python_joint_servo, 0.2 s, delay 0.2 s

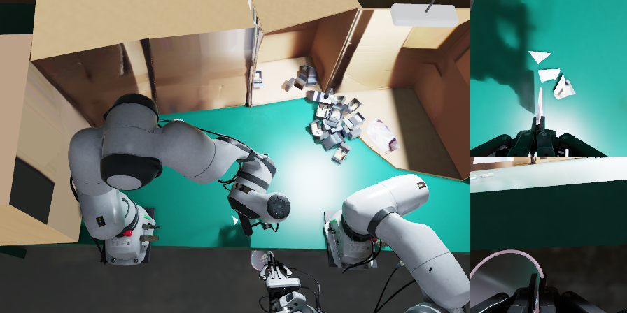R joints 22 -78 139 -125 20 122 138, -99 -132 -110, 92 11 -37, 8 -99 -10, 7. L joints -67 16 -22 -135 31 142 135, 41 -67 45, 22 9 -97, 91 34 24, 3. Camera -300 29 1284, 42 -1 -91, 2 -100 1
right.servo_j([0.381, -1.353, 2.420, -2.186, 0.351, 2.135, 2.403])
right.gripper.move(0.007)
left.servo_j([-1.165, 0.284, -0.384, -2.364, 0.545, 2.475, 2.356])
left.gripper.move(0.003)

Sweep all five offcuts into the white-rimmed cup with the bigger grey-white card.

right.gripper.move(0.000)
left.servo_j([-1.076, 0.216, -0.315, -2.479, 0.536, 2.568, 2.387])
left.gripper.move(0.000)
